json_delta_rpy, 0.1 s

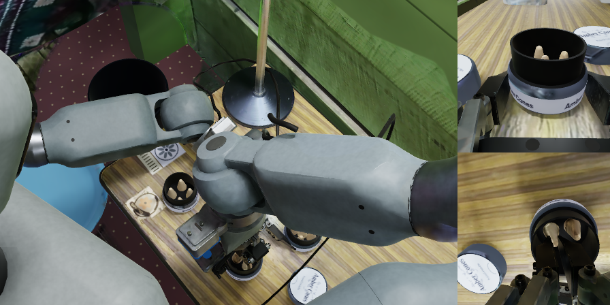R 258 -116 38, -1 -12 -99, 27 96 -11, 8. L 360 -171 14, -16 -95 -27, -98 17 -1, 62. Camera 22 -237 960, 37 25 -89, 55 -83 0

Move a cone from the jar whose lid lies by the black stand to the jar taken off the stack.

{"right": {"position": {"x": -0.3, "y": -0.2, "z": 0.0}, "grip": 0.01}, "left": {"grip": 0.54}}
